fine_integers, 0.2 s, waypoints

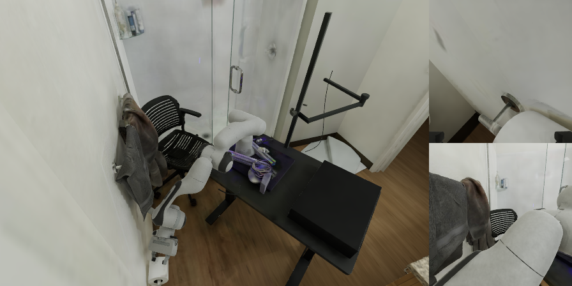R 693 451 -59, 49 80 -34, 62 -59 -52, 77. Camera 559 937 1148, -26 -70 -67, -94 35 0
69323,45143,-5916,-20101,-4562,-9999,7717

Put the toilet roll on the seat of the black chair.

66675,42169,-7142,-20036,-4555,-9981,7800
